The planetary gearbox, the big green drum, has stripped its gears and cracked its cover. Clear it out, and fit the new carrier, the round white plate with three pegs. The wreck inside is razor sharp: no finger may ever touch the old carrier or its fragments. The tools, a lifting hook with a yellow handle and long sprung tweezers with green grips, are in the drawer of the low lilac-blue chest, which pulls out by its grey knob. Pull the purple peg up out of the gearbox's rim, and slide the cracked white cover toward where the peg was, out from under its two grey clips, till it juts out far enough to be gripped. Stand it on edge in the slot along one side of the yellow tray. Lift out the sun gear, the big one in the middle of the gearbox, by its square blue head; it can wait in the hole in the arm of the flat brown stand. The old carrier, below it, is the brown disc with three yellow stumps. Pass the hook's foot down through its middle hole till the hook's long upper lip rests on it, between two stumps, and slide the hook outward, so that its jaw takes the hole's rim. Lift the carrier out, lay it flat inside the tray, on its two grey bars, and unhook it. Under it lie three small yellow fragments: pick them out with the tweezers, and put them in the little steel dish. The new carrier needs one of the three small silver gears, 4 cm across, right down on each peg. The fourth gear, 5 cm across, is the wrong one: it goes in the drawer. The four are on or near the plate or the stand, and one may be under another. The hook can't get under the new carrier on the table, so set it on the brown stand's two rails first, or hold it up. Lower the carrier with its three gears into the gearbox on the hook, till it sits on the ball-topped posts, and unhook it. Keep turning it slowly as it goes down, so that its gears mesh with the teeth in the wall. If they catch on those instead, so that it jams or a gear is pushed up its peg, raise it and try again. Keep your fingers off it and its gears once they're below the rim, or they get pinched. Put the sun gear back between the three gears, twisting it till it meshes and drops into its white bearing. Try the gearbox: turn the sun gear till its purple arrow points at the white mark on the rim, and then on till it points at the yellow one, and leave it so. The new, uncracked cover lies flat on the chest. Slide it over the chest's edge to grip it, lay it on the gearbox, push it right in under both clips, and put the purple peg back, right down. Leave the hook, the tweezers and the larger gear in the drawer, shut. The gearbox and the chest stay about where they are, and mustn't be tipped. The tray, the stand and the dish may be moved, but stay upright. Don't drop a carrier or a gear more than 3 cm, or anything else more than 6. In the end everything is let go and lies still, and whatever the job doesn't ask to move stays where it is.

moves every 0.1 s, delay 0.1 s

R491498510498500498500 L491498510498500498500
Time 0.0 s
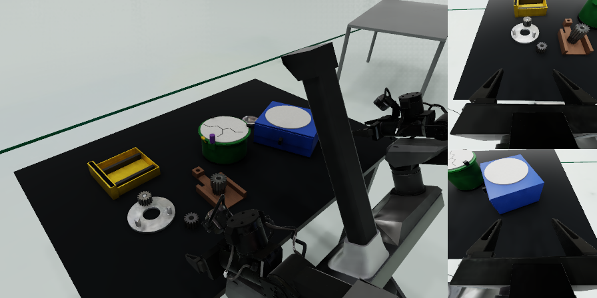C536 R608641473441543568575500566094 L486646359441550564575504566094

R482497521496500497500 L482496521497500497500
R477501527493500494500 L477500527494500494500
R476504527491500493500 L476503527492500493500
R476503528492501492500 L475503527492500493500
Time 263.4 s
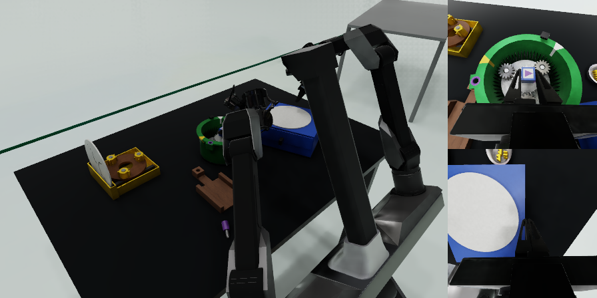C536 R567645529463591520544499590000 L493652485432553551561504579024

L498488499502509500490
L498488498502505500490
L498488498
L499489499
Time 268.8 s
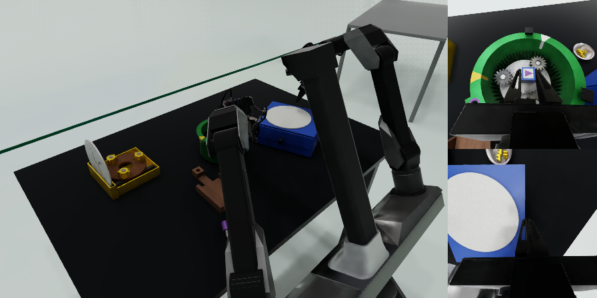C536 R567645529463591520544499590000 L494653485456552573586501551024

hold
hold
R499506499
R497513498
R498514498
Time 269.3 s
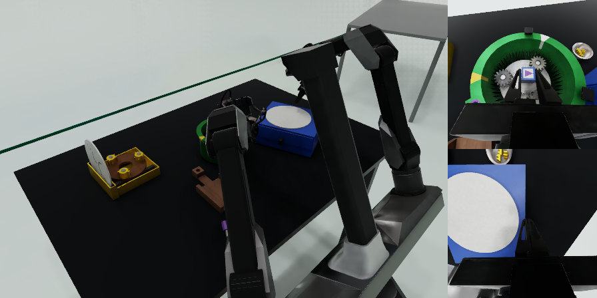C536 R566647529462590520543499590000 L494653485456552573586501551024

R499512499
R497507494 L500500500500494500490
R494504488 L499500499500487500490
R494504482 L499500499500484501490
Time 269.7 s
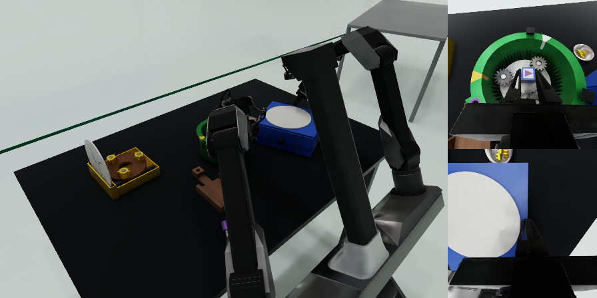C536 R564649528462590521544497590000 L493653485451552570582500558024

R494504481 L501499500500485501490
R495504481 L501500500499486501490
R496504483 L501500500500487501490
R497504486 L500500500500489501490
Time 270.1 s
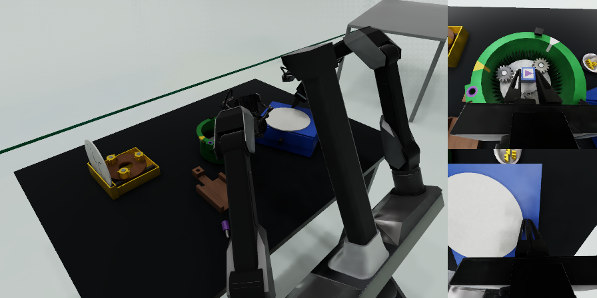C536 R562649523462590522544497590000 L493653485438552558569502572024

R499504490 L500500500500494500490
R499504491 L501500500500495500490
R499504490 L500499500500493500490
R498504488 L499498500500491501490
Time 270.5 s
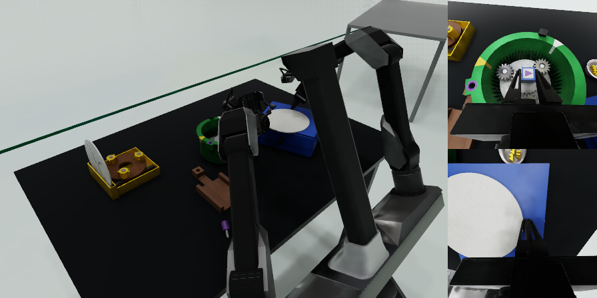C536 R561649520462590522544497590000 L493653485433553553563502578024

R498504488 L500498500500492501490
R499504490 L500499500501494501490
R500504493 L500498500501496501490
R501504495
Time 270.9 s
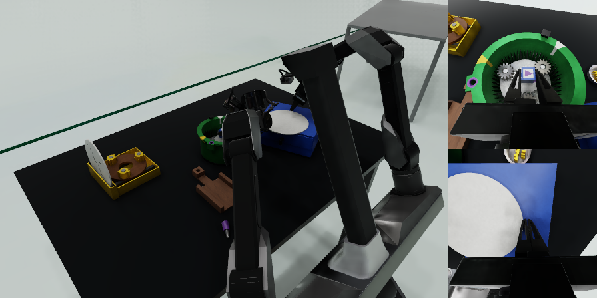C536 R560649518462590521544497590000 L493653485430553548558502582024

R502504496
R502504496 L499498499
R502504496 L499499499
R502504496
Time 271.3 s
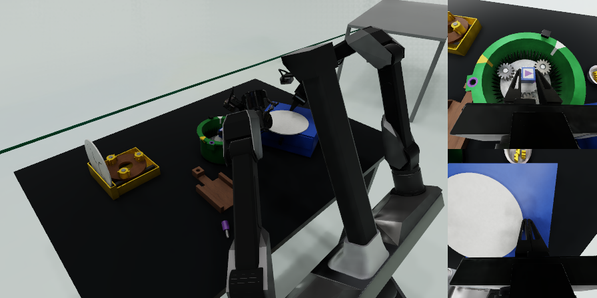C536 R560649518461590521544498590000 L493653485429552548557502582024

R502503497
R502503497
R502503497
R502503497
R501503498
R501503498
R501503498
R501503498
R501503498
R501503498
R501503498
R501503498
R501503498 L499500500500500500523
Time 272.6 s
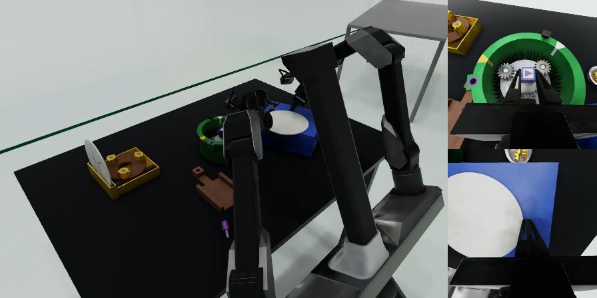C536 R560649518461590521544498590000 L493653485429552547556502583024

R501503498 L499500500500500500523
R501503498 L501500501500501499518
R501503498 L503501502
R501503498 L502500502
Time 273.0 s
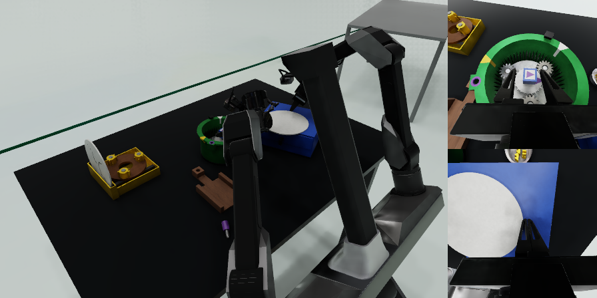C536 R560649518461590521544498590000 L492653484428552546555503584045

R501503498 L503500502
R501503498 L502500501
R501503498 L503499501500509499500
R501503498 L503499502501517499500
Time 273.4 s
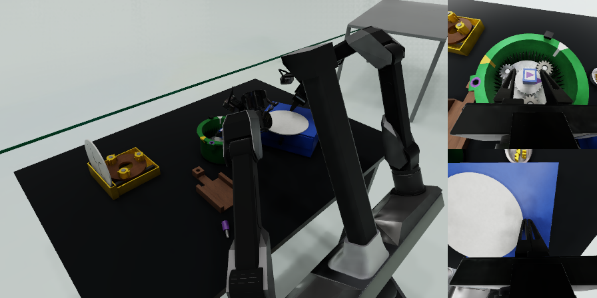C536 R560649518461590521544498590000 L493653485430552548558502582045

R501503498 L500497498500519500500
R501503498 L495495496500518500500
R501503498 L495494496500518500500
R501503498 L496495496500518500500
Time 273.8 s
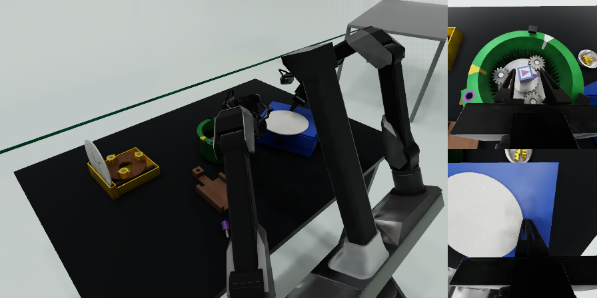C536 R560649518461590521544498590000 L495653486449553568581501559045

R501503498 L497496497500518499500
R501503498 L497496497500518499500
R501503498 L496496497500518500500
R501503498 L496496497500518500500
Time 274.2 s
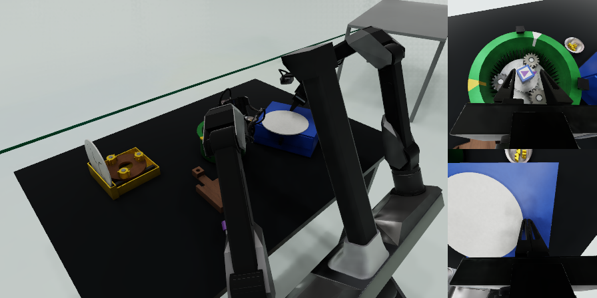C536 R560649518461590521544498590000 L496653485472554580594500534045

R503498502 L496498498500518500500
R505493506 L496498498500518500500
R502482509 L496500497500518500500
R498472512504500502500 L497500497499518501500
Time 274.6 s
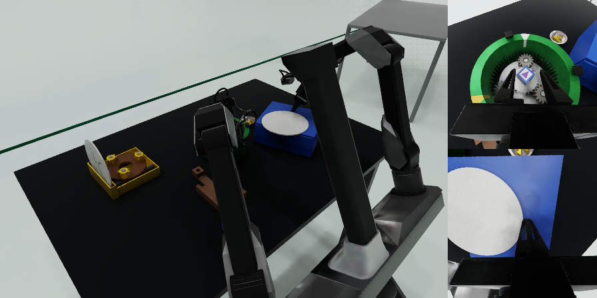C536 R562649516465592515544502590000 L496652485496552585600498505045

R483465513508496511500 L497500498499518501500
R473463513510494516500 L497499500500518500500
R466465513511494518500 L495499500500517500500
R462466512511493518500 L496501500500516501500
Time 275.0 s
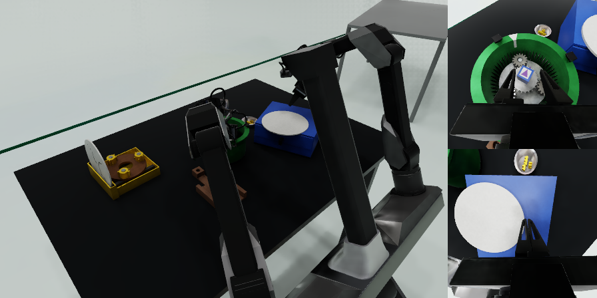C536 R556642517453587516539504592000 L496651485517552583598499481045

R472474510509495513500 L497504500499511501500
R474476510508496512500 L498505500499510500500
R472476509508495513500 L500504500499511500500
R473477510508495512500 L498504500499509500500
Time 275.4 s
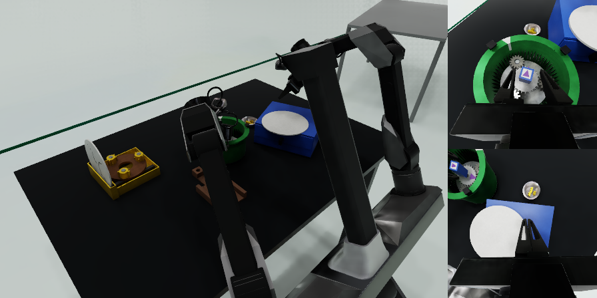C536 R544634518437576516529504595000 L496651485534552578592500461045

R480481509507497509500 L499503500499507500500
R483483509506498508500 L499504500499506500500
R484483508506498508500 L499503500499506500500
R486483508506498508500 L499503500499506500500
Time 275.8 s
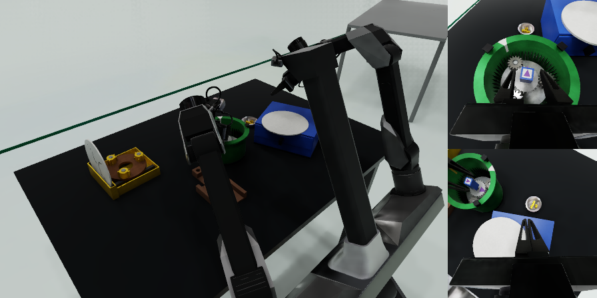C536 R538632519431570516525503597000 L496651485542552574587499451045

R488483507505498507500 L499503500499505500500
R489484507505499506500 L499504500499504501500
R488484508506499506500 L499504500499504501500
R488484508506499506500 L500503500499504500500
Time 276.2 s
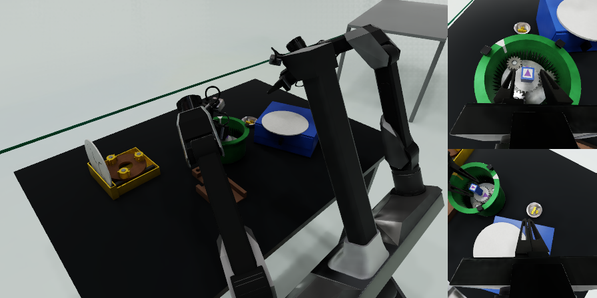C536 R535631519427567515523503597000 L496651484547553571584500445045

R489484507505499506500 L500503500499503500500
R492485507505500505500 L500504500499502500468
R495486507505500504500 L500503500499501500468
R496487507504501504500 L499503500500500500480
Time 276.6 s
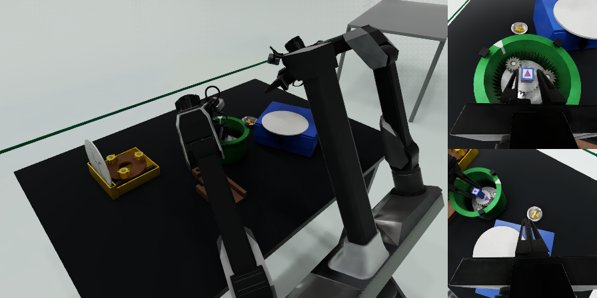C536 R533630519426565514521503598000 L496651485549553569582499443024

R497487507504501504500 L499503500500500500490
R497487507505501504500 L499502499499500500490
R497487507505501503500 L499502499499500500490
R499490504503500502500 L500502500
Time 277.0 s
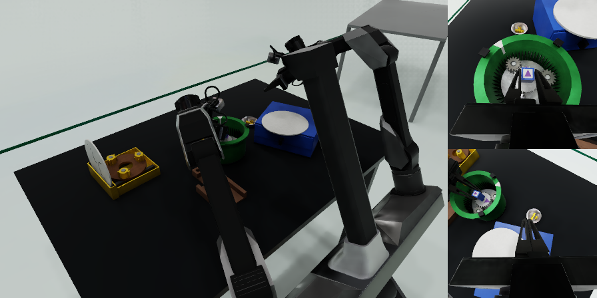C536 R533629520424564515521502598000 L496651485549552569582499442024

R499493503 L499502500
R500496502 L500502499
R500497502 L500502499
R500498501
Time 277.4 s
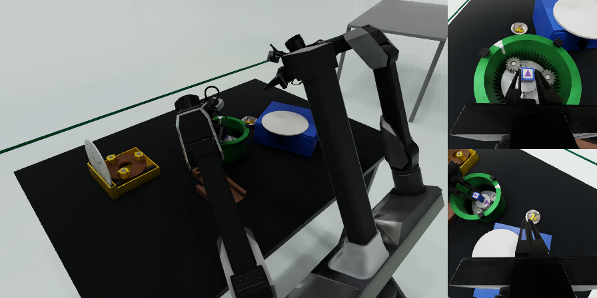C536 R532628521424563516522501598000 L496651485550552569582499442024

hold
hold
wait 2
L499501500500492500490
L499501501500485500490
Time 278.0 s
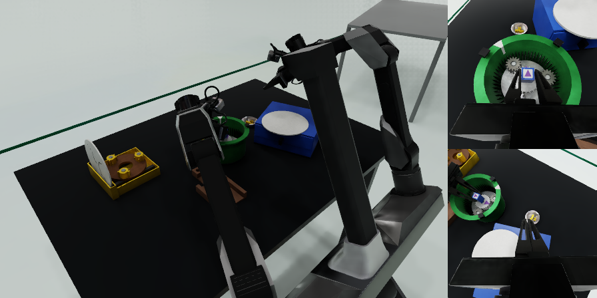C536 R532627521424562517522500598000 L496651485548551571583499445024

L500501499499483501490
L499501499499483501490
L499501499499482501490
L499501499499482501490
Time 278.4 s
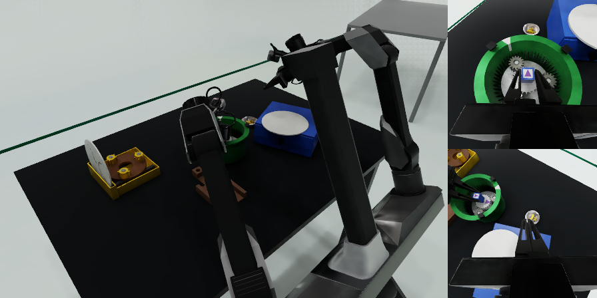C536 R532627521424562517522500598000 L496651485528552580594499467024

L499501499500483501490
L499500499500483501490
L498501499499482500490
L498501499499482500490
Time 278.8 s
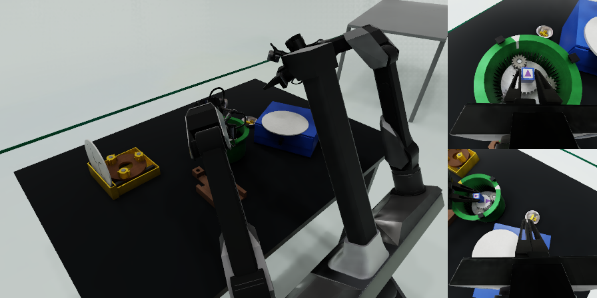C536 R532627521424562517522500598000 L495651485508552585600499491024

L499500499500482500490
L499501498500482500490
L500501499499490500490
hold
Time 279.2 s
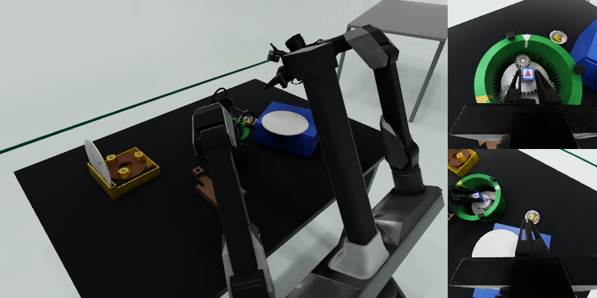C536 R532627521424562517522500598000 L495651485490552585599499513024

hold
hold
hold
L499500499500491500490
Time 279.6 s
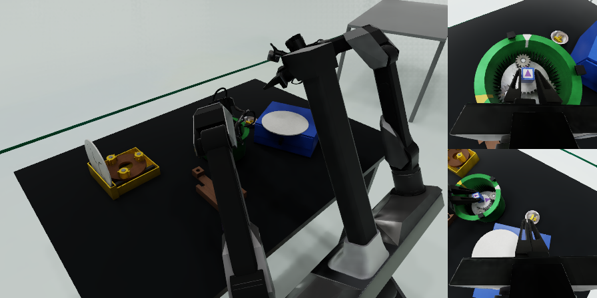C536 R532627521424562517522500598000 L495651485489552584599499513024

L499500499500483500490
L499501499500481501490
L499501500499481501490
L499501500499481500490
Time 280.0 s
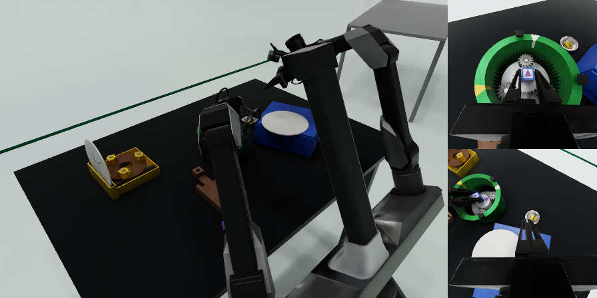C536 R532627521424562517522500598000 L494651485468553579592499538024

L499501500500481500490
L500501499500481501490
L500501499499481501490
L499501500499481500490
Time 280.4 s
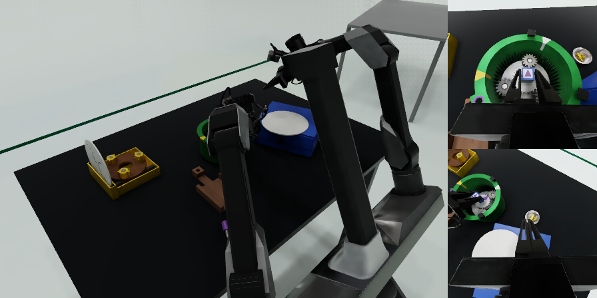C536 R532627521424562517522500598000 L494651484448553567578498562024

L499501500499481501490
L500501500499481501490
L500501500499481501490
L500501500499489501490
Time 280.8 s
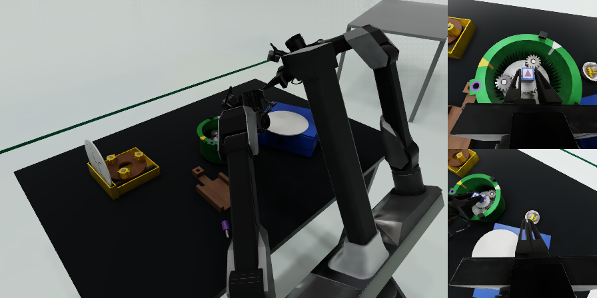C536 R532627521424562517522500598000 L493651484432554550558498581024

L501502501499497501490
hold
hold
hold
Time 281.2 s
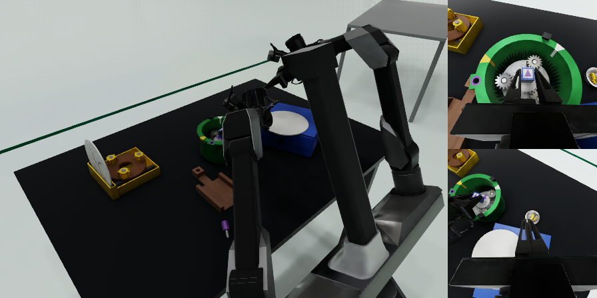C536 R532627521424562517522500598000 L493651484430553547556499583024

hold
L499501500500500500523
L500501500500500500523
L500500500500500500515
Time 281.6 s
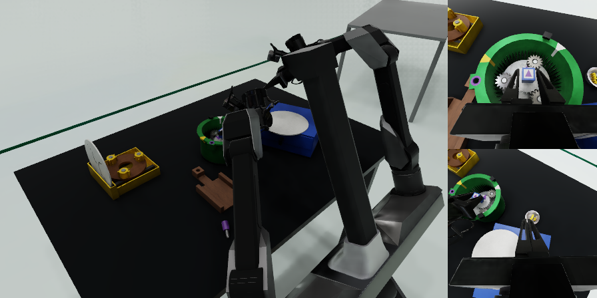C536 R532627521424562517522500598000 L493653484429554547555501583044

L500496501
L500496501
L500496501
L500497501
L501498501501508500500
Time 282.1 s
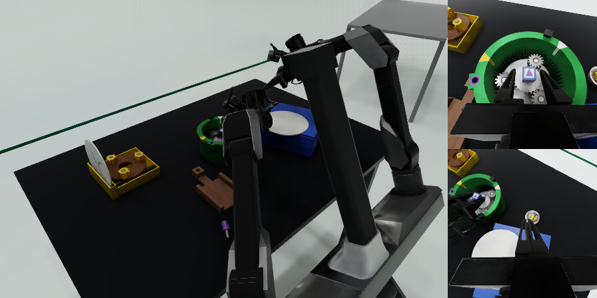C536 R532627521424562517522500598000 L493653484429553547555501583045

L501499501501517500500
L498497498501519500500
L494494497501518500500
L496494498501518500500
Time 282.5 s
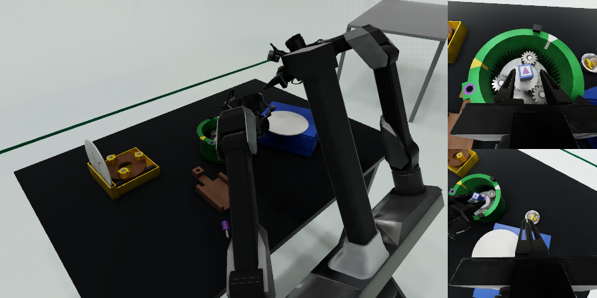C536 R532627521424562517522500598000 L495653485445553564575500566045

L496495498500518500500
L496496499500518500500
L496496499501518500500
L496496499501519500500
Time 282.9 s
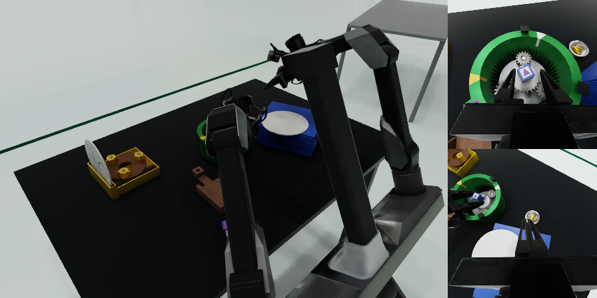C536 R532627521424562517522500598000 L495653485465554577591499542045

L496497498500519500500
L496497498500518500500
L497498498500518500500
L497499499500518501500
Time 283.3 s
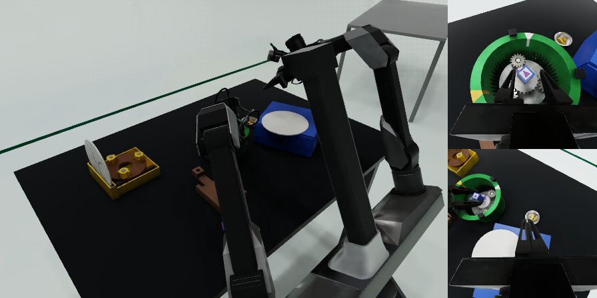C536 R532627521424562517522500598000 L496652485489553584599499514045

L496499499500518501500
L497499499500518500500
L496498500501518500500
L496498500500519500500
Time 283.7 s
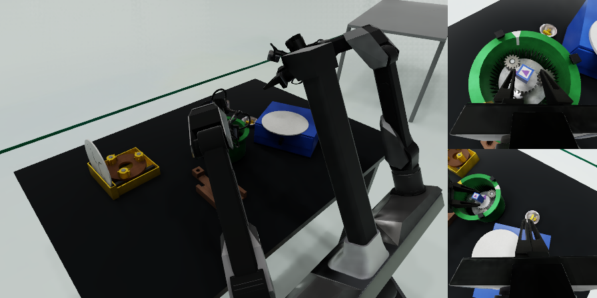C536 R532627521424562517522500598000 L497652485513553584599499486045

L496500500500519500500
L497502501500518500500
L497504501499518500500
L498504501500519500500
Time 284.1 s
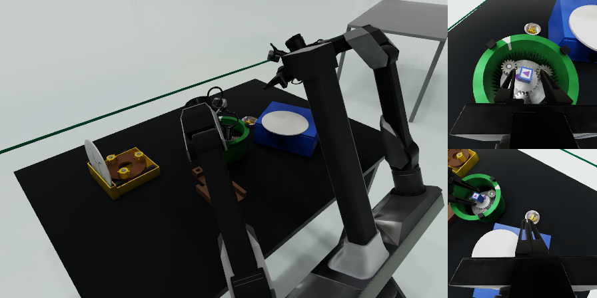C536 R532627521424562517522500598000 L497651484536553577591499458045

L498504501500518500500
L498505501499510500468
L498505502499502500468
L500504501499501500480
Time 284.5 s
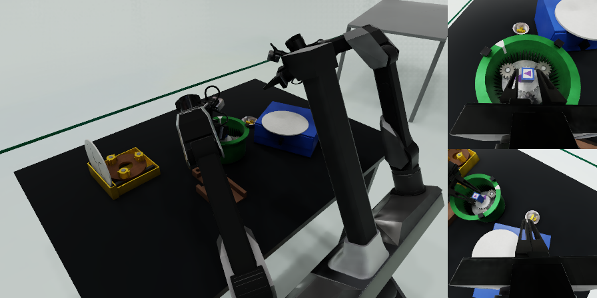C536 R532627521424562517522500598000 L496651485548553571583500444024

L500503500500500500490
L500503500500500500490
L500503499499500500490
L500502500
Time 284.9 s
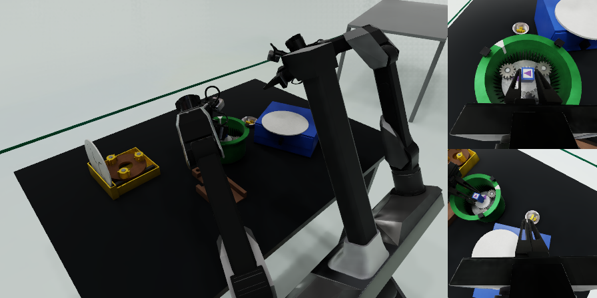C536 R532627521424562517522500598000 L496651485548552571583500444024

L500503500
L500502499
L500502500
hold
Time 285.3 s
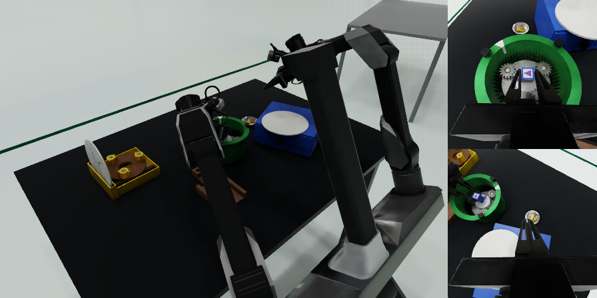C536 R532627521424562517522500598000 L496651485548553570583500444024

L500501500500493500490
L499501500500485500490
L499502499500481501490
L499502498500481501490
L499502498499481501490
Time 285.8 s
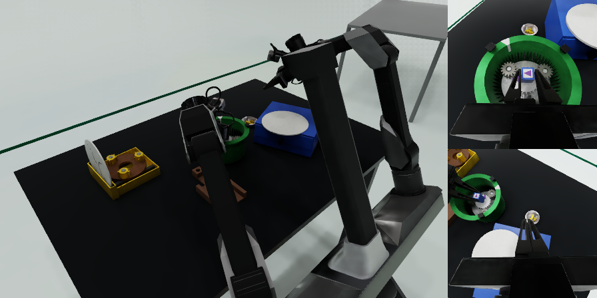C536 R532627521424562517522500598000 L496651485534552579592499461024

L499502498499481501490
L498501499499481501490
L498501499499482501490
L498501498499482501490
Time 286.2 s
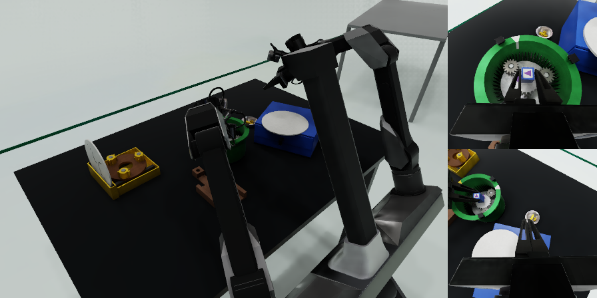C536 R532627521424562517522500598000 L495651486508552585600499491024

L499501498499481501490
L499501498499481500490
L498501498499481500490
L499501498499481500490
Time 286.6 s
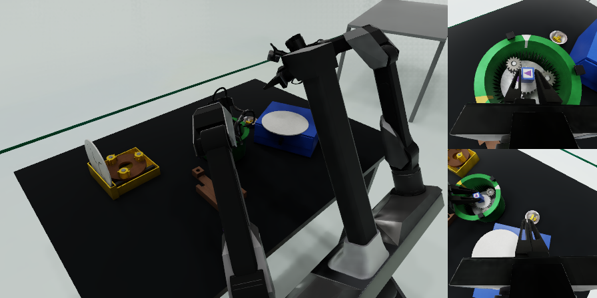C536 R532627521424562517522500598000 L495651485486552584598499518024

L499501499500481501490
L498501499499481501490
L498501499499481500490
L498502499499481500490
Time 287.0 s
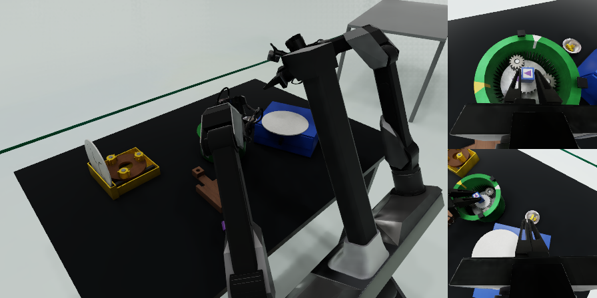C536 R532627521424562517522500598000 L494651485464553577590499543024

L498501499500481500490
L499501499499489501490
L499501500499496501490
L499501499
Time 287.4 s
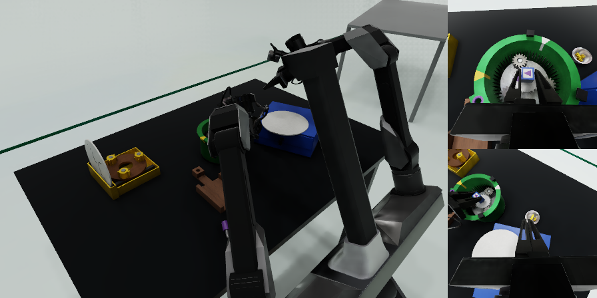C536 R532627521424562517522500598000 L494651485452553570582499557024

L499501499
L499501499
L499501499
L499501499
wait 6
L499501499500500500519
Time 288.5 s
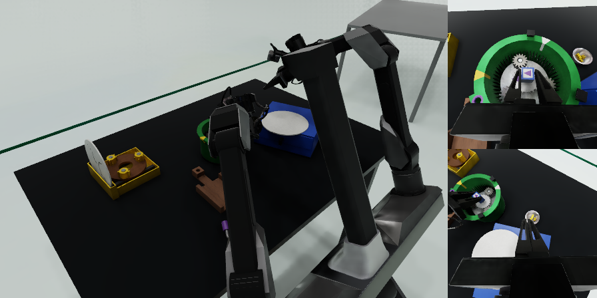C536 R532627521424562517522500598000 L494651485451553570582499558024

L499501499500500500519
L501499501500501500513
L502494503
L502493503
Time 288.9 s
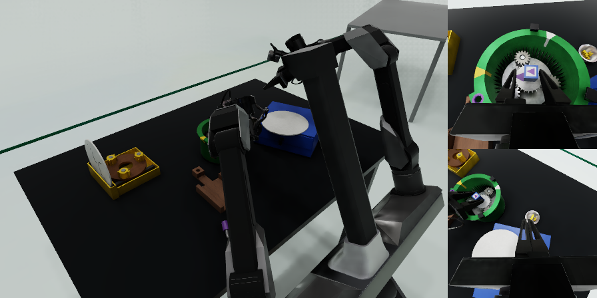C536 R532627521424562517522500598000 L493653484450554568581501559042

L501495502
L501497501
L501498501
L501498501
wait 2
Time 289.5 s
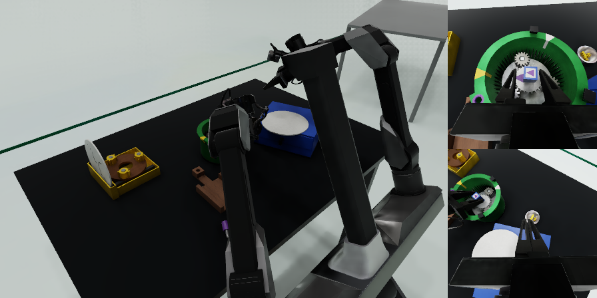C536 R532627521424562517522500598000 L493653484450554568581501558042

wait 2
L500489495
L501478491
L502472489501504502500
L502474490501507504500
